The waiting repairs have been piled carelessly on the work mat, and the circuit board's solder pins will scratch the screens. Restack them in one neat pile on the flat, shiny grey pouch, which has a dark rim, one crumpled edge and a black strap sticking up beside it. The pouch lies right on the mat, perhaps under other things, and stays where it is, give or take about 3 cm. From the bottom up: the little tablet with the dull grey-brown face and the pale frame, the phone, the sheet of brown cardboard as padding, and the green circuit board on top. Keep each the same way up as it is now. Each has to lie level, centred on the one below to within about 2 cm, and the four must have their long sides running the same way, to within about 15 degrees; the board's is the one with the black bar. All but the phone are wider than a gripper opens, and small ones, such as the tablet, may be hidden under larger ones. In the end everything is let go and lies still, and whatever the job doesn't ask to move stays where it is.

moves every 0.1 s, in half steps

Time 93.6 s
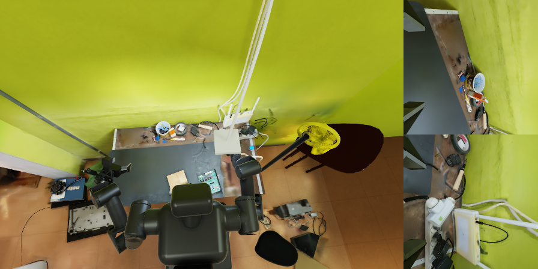C566 R549793364488561578599497517107e572784252 L383791331526560576595499468107e410780222

R498500498498500500500 L512500501500496498500
R495500493496500500500 L524500501502492496500
R493498493496500500500 L532500502502492496500
R493496495496500502500 L532502502502490496500
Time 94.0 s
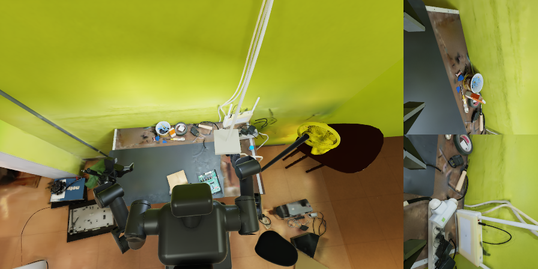C566 R548793362488564576599498517107e570785253 L386791331523559578596498473107e415782222

R493496495496500502500e508496513 L532502502502490496500
R495496495496500500500e512496514 L534502502503492494500e518502486
R502500496494500497500 L532502502503492494500e514500484
L523504497500494498500
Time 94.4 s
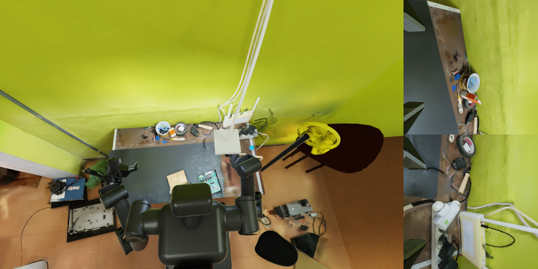C566 R547793361488566574598498518107e571784256 L392791331519556580598496480107e419783220

R496498498498500500500 L524502499500494498500
R495502493496502500500 L528502501500492496500
R499504494494502499500 L534502502500492496500
R499502494494500499500e525490513 L532500502502492496500e516498486
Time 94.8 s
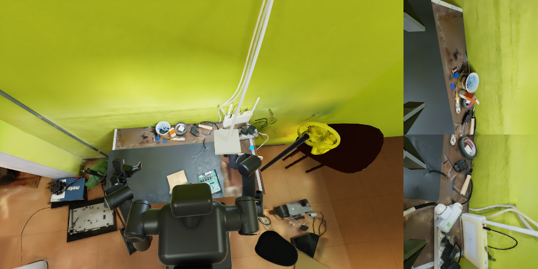C566 R545793359488569572598499517107e572784257 L397792332515555582599494486107e425784219

R499502494494500499500 L532500502502492496500e512496483
R498502496494500499500 L531504496500492498500
R497502496494500499500 L534502500500492496500
R498502496 L530504500500494496500
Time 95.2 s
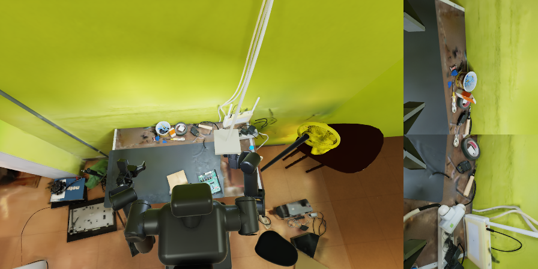C566 R544793358488571569598499517107e575782260 L403792332511554583599492492107e429784217

R495502493494500499500 L530502502500494496500e512498487
R493502491492500501500e517492512 L530502500500492496500e508496485
R497502496494500501500e519492512 L531502498500494498500
R495502493494500499500 L532504500500494498500
